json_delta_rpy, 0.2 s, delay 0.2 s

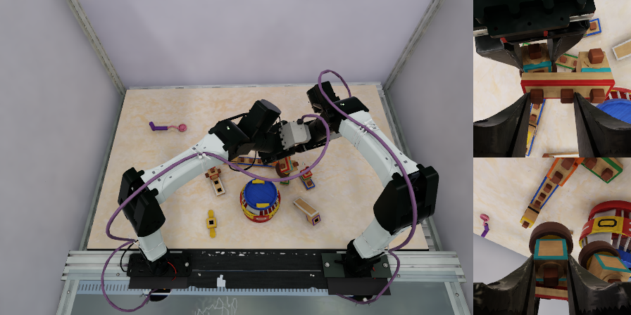R 330 -113 190, 23 30 -92, -88 -34 -33, 31. L 293 -71 221, 29 -67 -68, -96 -18 -23, 45. Camera -157 25 959, 50 4 -87, 1 -100 -4

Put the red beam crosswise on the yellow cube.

{"right": {"position": {"x": 0.3, "y": 2.3, "z": 2.1}, "rotation": {"roll": 1.1, "pitch": -0.2, "yaw": 0.2}, "grip": 0.18}, "left": {"position": {"x": 1.1, "y": -1.5, "z": -0.9}, "rotation": {"roll": -0.7, "pitch": 0.4, "yaw": -0.1}, "grip": 0.33}}
